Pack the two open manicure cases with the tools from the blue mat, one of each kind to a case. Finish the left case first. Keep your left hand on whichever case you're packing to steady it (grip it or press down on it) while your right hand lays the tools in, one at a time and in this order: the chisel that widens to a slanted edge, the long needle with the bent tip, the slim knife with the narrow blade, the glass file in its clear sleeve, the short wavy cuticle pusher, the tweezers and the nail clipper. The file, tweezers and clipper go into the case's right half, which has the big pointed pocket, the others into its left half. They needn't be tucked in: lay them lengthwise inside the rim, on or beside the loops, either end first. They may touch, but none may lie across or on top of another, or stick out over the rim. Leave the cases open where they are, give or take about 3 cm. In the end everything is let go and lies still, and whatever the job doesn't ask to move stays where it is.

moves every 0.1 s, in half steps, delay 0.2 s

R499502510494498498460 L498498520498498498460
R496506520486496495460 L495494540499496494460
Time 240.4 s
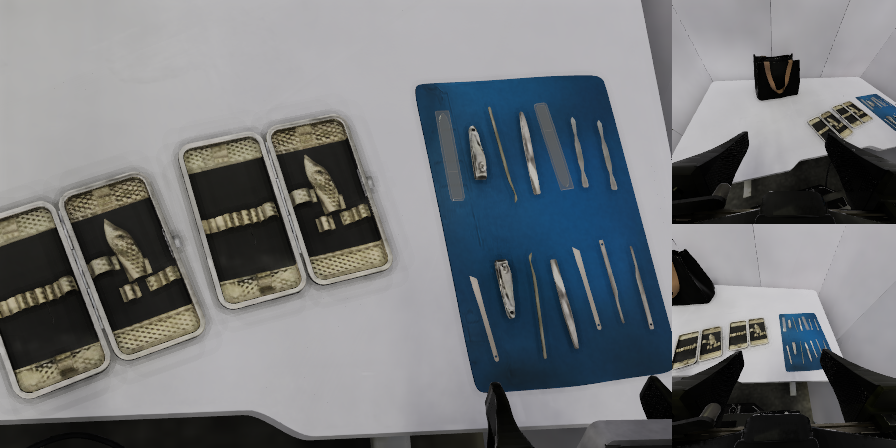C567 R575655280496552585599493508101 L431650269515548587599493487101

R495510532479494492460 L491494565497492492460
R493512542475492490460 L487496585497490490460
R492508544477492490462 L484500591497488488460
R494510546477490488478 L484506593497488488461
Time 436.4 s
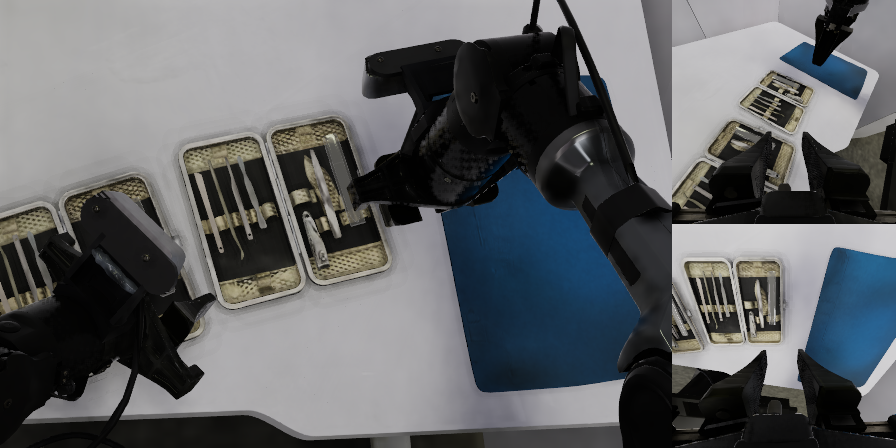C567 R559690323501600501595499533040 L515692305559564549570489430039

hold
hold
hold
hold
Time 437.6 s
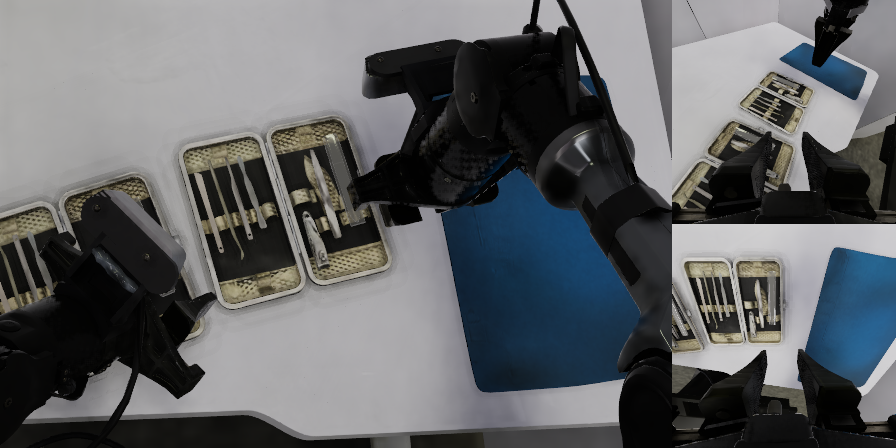C567 R559690323501600501595499533040 L515692305559564549570489430039

done
